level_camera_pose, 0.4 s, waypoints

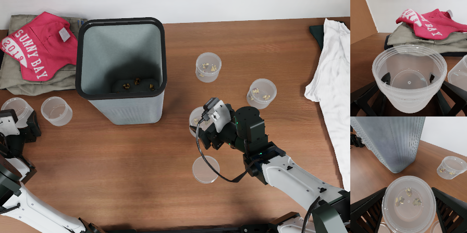R 80 807 305, -64 50 58, 68 1 73, 84. L -504 902 352, -12 28 95, 99 -3 13, 79. Camera 922, 0 93 36, 100 0 0
R520702326436550558568501573084 L374725338488528595599497513079

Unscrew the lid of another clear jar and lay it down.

R520700326436550559568501573043 L371725338486527595599501514095
